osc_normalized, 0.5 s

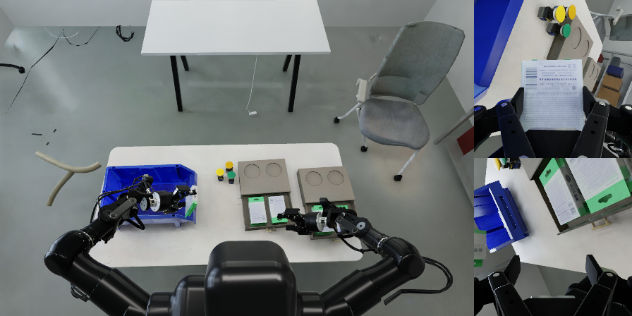R 325 -196 163, 18 77 -61, -38 -51 -77, 80. L 405 177 223, 33 -69 -65, 40 -52 75, 69. Camera 1 8 1275, 49 -2 -87, -1 -100 1

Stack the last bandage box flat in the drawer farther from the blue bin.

[-0.040, 0.276, 0.199, 0.245, 0.084, -0.083, -0.85, -0.105, -0.354, 0.024, -0.260, 0.069, 0.074, -0.49]
